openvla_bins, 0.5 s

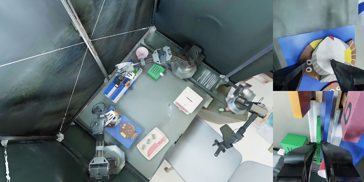R -39 -136 1454, 35 9 93, -77 -54 34, 7. L -198 219 1388, 8 14 99, 74 -68 4, 51. Camera 1511, -1 -22 -97

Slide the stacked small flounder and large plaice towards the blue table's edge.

128 128 128 128 128 128 0 145 110 122 128 128 128 219
